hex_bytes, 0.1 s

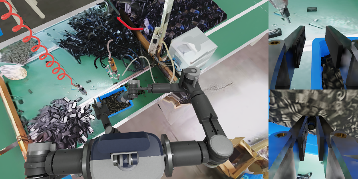R -127 1213 408, -34 90 29, -66 -1 -75, 11. L -285 1164 372, -39 54 74, 90 6 43, 28. Camera 1282, -1 93 36, 100 1 0

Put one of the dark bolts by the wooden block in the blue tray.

7E77FB7D28057FF809693800800800800800800999
